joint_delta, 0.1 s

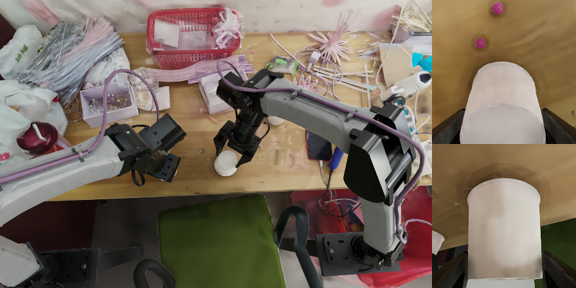R joints 41 130 104 -71 -31 74, 250 -62 70, -41 32 -85, -57 -82 -3, 56. L joints -51 108 72 -46 -4 -26, 244 123 49, 14 -6 -99, -42 -91 0, 59. Camera 57 0 707, 35 -4 -94, -6 -100 3

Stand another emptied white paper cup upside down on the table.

R498495485482492501495 L500500500500500500491
